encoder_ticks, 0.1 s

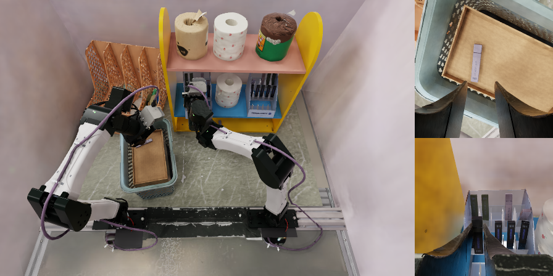R joints 48 108 75 43 41 -3, 445 26 288, 98 11 14, 12 -99 -6, 13. L joints -17 74 79 -69 13 39, 252 211 223, 35 -34 -87, -83 -55 -12, 35. Camera -178 -8 951, 51 -3 -86, -1 -100 3
2599,3281,2905,2536,2517,2013,13,1851,2886,2949,1261,2200,2487,35

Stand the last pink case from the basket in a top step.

2593,3292,2905,2537,2516,2003,0,1841,2914,3004,1207,2151,2537,35
